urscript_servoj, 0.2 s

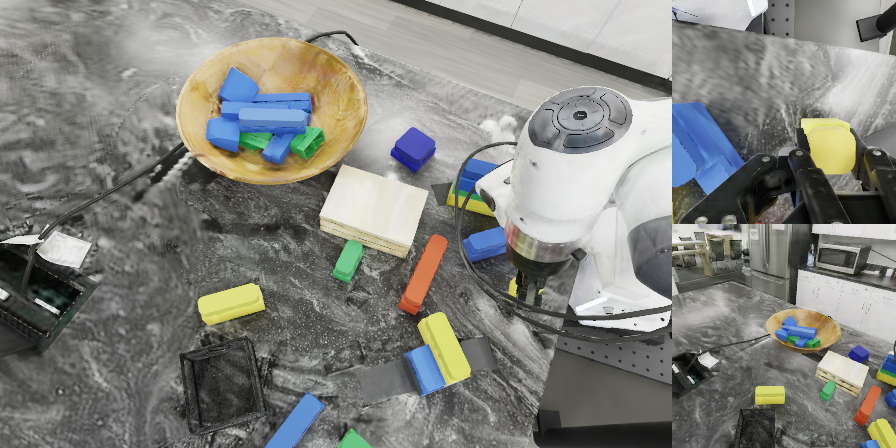R joints 13 -47 19 -165 20 104 16, 181 149 101, -26 -1 -96, 1 100 -1, 31. Camera 385 428 697, 13 -43 -89, -95 -31 1
servoj([0.2194, -0.8210, 0.3306, -2.8802, 0.3540, 1.8224, 0.2753])
rq_move(165)

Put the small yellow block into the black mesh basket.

servoj([0.2061, -0.7543, 0.3226, -2.7484, 0.3204, 1.7694, 0.2730])
rq_move(254)
